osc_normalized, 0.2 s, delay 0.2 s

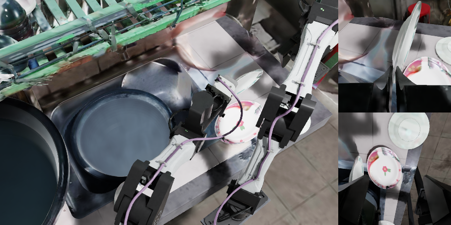R 164 -566 240, 4 -34 -94, -100 -3 -3, 86. L 279 -409 146, 29 -95 -7, -95 -28 -12, 4. Camera -121 109 1017, 43 -32 -85, -59 -80 0

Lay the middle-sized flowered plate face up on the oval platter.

[0.002, -0.001, -0.001, 0.004, 0.001, 0.001, -0.99, -0.083, 0.042, -0.003, -0.013, 0.690, 0.058, 1.00]
